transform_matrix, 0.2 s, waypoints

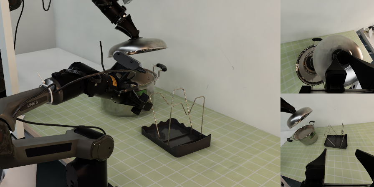R 175 -242 203, 83 26 -50, 16 -96 -24, 87. L 398 58 297, 48 -49 -73, -39 -86 33, 36. Camera -413 -1005 584, 58 73 -36, 78 -62 0
right matrix: 0.543 0.155 0.826 0.175 -0.123 -0.957 0.261 -0.242 0.831 -0.244 -0.500 0.203; gripper: 0.087
left matrix: 0.788 -0.391 0.475 0.398 -0.130 -0.861 -0.492 0.058 0.602 0.326 -0.729 0.297; gripper: 0.036

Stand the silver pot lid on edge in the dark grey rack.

right matrix: 0.665 0.178 0.725 0.191 -0.294 -0.830 0.473 -0.190 0.687 -0.528 -0.500 0.253; gripper: 0.082
left matrix: 0.842 -0.310 0.442 0.399 0.071 -0.748 -0.660 0.019 0.535 0.587 -0.607 0.307; gripper: 0.000
